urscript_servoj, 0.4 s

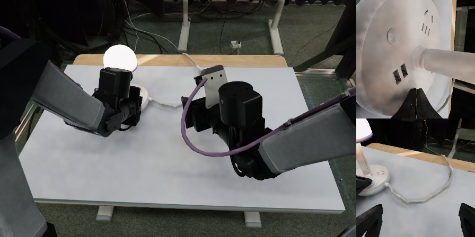R joints 34 95 29 49 9 2, 368 -29 134, 87 41 -27, 43 -90 0, 76. L joints -16 108 41 31 -9 -92, 437 153 43, 81 -7 -59, 57 -13 81, 0. Camera -65 -13 565, 64 6 -77, 5 -100 -3
servoj([0.5996, 1.6508, 0.5083, 0.8638, 0.1505, 0.0397]) # right
rq_move(39) # right
servoj([-0.2721, 1.8893, 0.7209, 0.5327, -0.1505, -1.5989]) # left
rq_move(255) # left

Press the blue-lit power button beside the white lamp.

rq_move(38) # right
servoj([-0.2693, 1.8349, 0.7122, 0.5236, -0.1500, -1.5946]) # left
